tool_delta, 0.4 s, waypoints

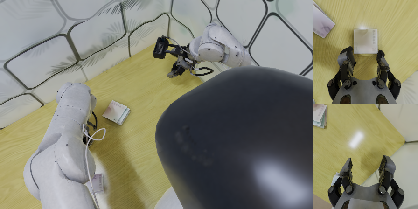R 57 954 505, -48 87 13, 26 0 96, 83. L -287 1019 221, -20 91 -35, -88 -1 48, 64. Camera 1049, 0 94 35, 100 0 0

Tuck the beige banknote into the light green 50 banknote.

R496511496500501499501 L498498501501499500495
